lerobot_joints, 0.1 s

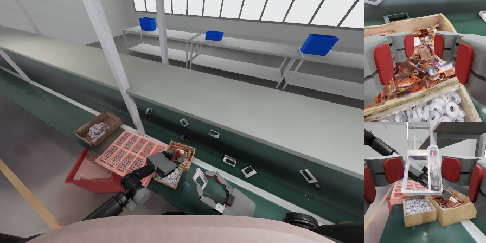R joints -90 98 -161 -28 -159 -119 5, 293 -95 236, 61 78 16, 79 -61 -3, 33. L joints -80 -113 126 -73 22 25 0, 505 4 89, 61 -54 -59, -65 -76 2, 37. Torso joints 204. Base. Camera 80 2 879, 69 -1 -73, 0 -100 1
{"right_j1.pos": -89.5, "right_j2.pos": 97.9, "right_j3.pos": -160.5, "right_j4.pos": -28.3, "right_j5.pos": -159.5, "right_j6.pos": -119.4, "right_j7.pos": 5.3, "right_grip.pos": 31, "left_j1.pos": -79.8, "left_j2.pos": -113.1, "left_j3.pos": 126.0, "left_j4.pos": -72.6, "left_j5.pos": 22.0, "left_j6.pos": 24.9, "left_j7.pos": -0.1, "left_grip.pos": 35, "t1.pos": 203.8, "forward.pos": 0.0, "left.pos": 0.0, "turn_left.pos": 0.0}

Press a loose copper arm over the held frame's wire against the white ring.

{"right_j1.pos": -89.5, "right_j2.pos": 97.9, "right_j3.pos": -160.5, "right_j4.pos": -28.3, "right_j5.pos": -159.5, "right_j6.pos": -119.4, "right_j7.pos": 5.3, "right_grip.pos": 22, "left_j1.pos": -79.7, "left_j2.pos": -114.5, "left_j3.pos": 125.1, "left_j4.pos": -71.7, "left_j5.pos": 24.2, "left_j6.pos": 24.8, "left_j7.pos": 0.0, "left_grip.pos": 35, "t1.pos": 203.8, "forward.pos": 0.0, "left.pos": 0.2, "turn_left.pos": 0.0}
